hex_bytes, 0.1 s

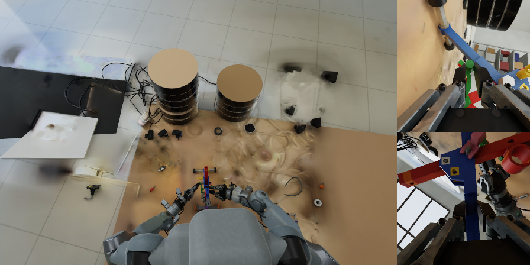R 40 1295 217, -88 40 26, 4 60 -80, 18. L -7 1419 265, 67 15 72, -2 -97 23, 13. Camera 1517, 0 92 40, 100 0 0

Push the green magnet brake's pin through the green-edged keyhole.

800800800800800800FFF7EC800815800800800FFF
